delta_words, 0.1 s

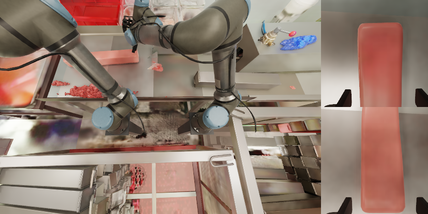R -212 643 689, -40 92 -4, -9 1 100, 87. L -687 632 647, 0 100 0, -9 0 100, 85. Camera 768, 1 95 30, 100 -1 0

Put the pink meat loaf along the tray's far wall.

R left 3 down 1 away 1 tipaway 0 open 1 L down 3 tipaway 0 open 1
